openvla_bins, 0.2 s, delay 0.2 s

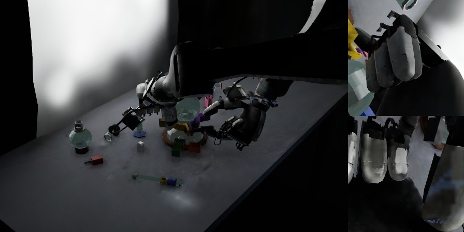R 93 18 1218, -87 2 49, -8 -99 -10, 32, tips 44 102 68, 46 45 74, 27 74 5, 40 74 -9, 51 73 -27. L -20 18 1306, 66 49 56, -32 -50 81, 28, tips 36 -100 69, 35 -46 71, 12 -75 5, 24 -76 -10, 38 -77 -26. Camera 737, 0 -86 -51

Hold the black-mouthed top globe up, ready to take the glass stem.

128 128 128 128 127 128 101 128 128 128 128 128 128 128 128 128 128 128 128 128 128 128 126 120 123 128 129 128 97 128 128 128 128 128 128 128 128 128 128 128 128 128 128 128
